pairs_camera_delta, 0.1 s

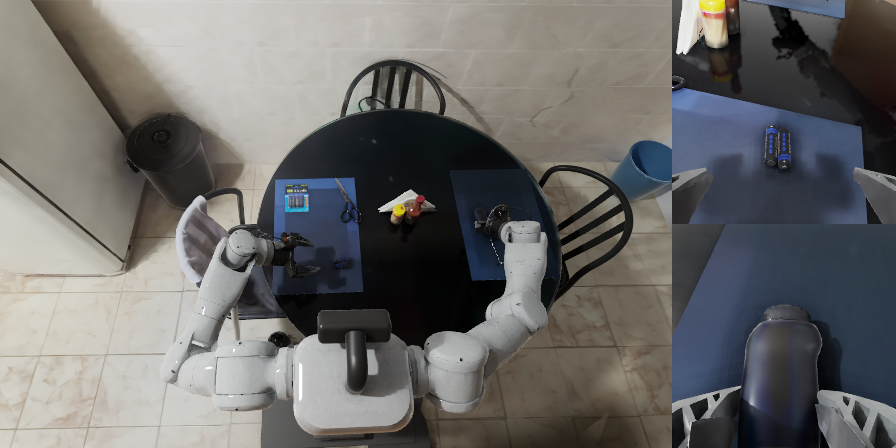R 531 -3 1430, -14 -22 97, 98 -16 11, 42. L -72 103 1255, 79 12 60, 26 82 -51, 78. Camera 1272, 2 -46 -89

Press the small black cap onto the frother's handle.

R: position x=+0 y=+0 z=+0 rotation rx=+0.1 ry=+0.0 rz=-0.1 grip=-42 | L: position x=+0 y=+0 z=+0 rotation rx=+0.0 ry=-0.1 rz=+0.0 grip=+1
